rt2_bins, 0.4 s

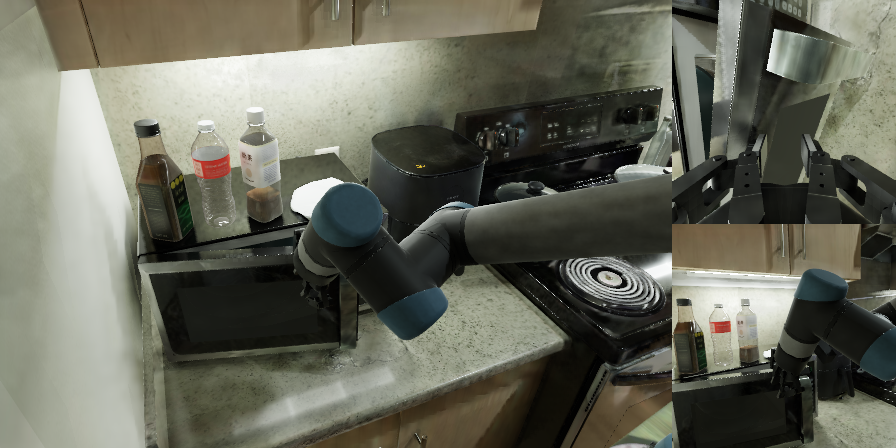R 521 280 250, 59 -5 -81, -80 10 -59, 32. Camera -12 520 748, 73 -41 -55, -49 -87 0

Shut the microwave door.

0 150 119 124 124 117 125 159
